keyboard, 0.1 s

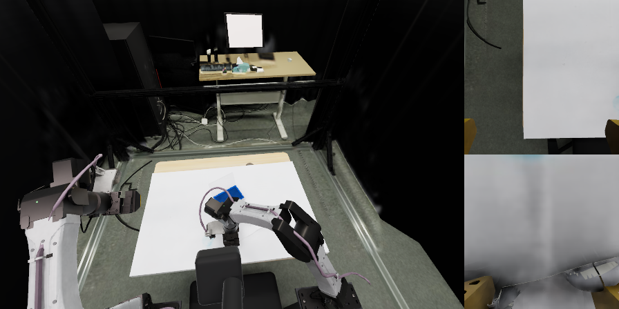R -18 852 305, 1 100 2, -10 -2 99, 69. L -365 544 292, -3 88 47, 100 -1 9, 94. Camera 865, -1 74 67, 100 2 0

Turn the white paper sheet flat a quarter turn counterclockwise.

R> a2 r3 w1 e1 x1
